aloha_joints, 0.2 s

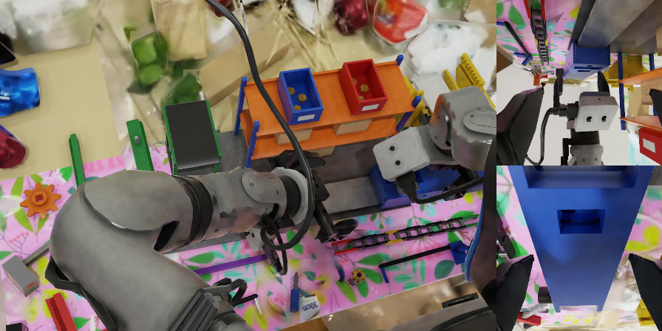R joints -56 -49 71 6 -12 52 63, 259 -222 36, -1 -25 -97, 100 -6 0, 73. L joints -86 44 -117 0 110 8 9, 244 -48 87, 13 -79 -60, 99 14 3, 82. Camera 20 194 715, 40 -21 -89, -28 -95 10
[-1.500, 0.762, -2.035, -0.008, 1.914, 0.139, 0.156, 1.00, -0.978, -0.853, 1.234, 0.105, -0.218, 0.902, 1.101, 0.89]

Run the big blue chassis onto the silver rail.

[-1.500, 0.762, -2.035, -0.008, 1.914, 0.139, 0.156, 1.00, -0.979, -0.853, 1.233, 0.107, -0.215, 0.900, 1.106, 0.90]
